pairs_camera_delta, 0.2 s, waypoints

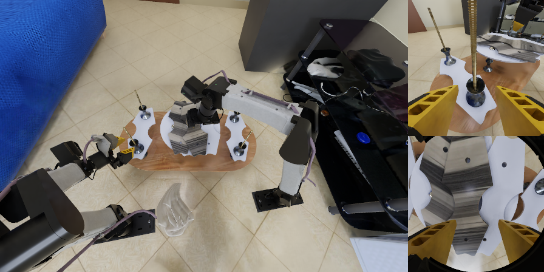R -13 -59 653, -18 25 95, 96 -17 22, 72. L -317 37 618, 57 -46 68, 78 57 -27, 58. Camera 835, 8 -50 -86

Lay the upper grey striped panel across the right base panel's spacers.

R: position x=-14 y=-6 z=-9 rotation rx=+2.0 ry=+1.5 rz=+1.7 grip=+1 | L: position x=+0 y=+0 z=+0 rotation rx=+0.0 ry=-0.1 rz=+0.1 grip=+1
